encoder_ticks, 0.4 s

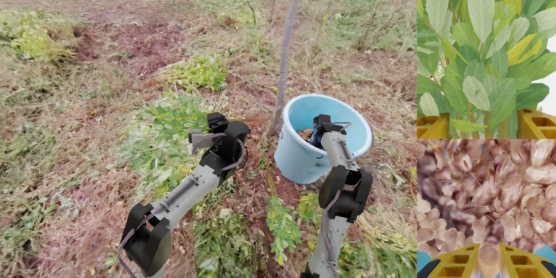R joints -19 127 119 -64 0 15, 487 -370 132, 30 -7 -95, -47 -88 -8, 13. L joints -44 98 90 -1 -61 -97, 448 63 385, 92 37 -8, 8 -1 100, 46. Camera -106 78 876, 69 -1 -72, -2 -100 0
1834,3490,3397,1317,2050,2216,13,1544,3167,3068,2032,1352,948,46

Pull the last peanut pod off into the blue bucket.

1835,3529,3418,1303,2054,2222,9,1544,3167,3068,2032,1352,948,12
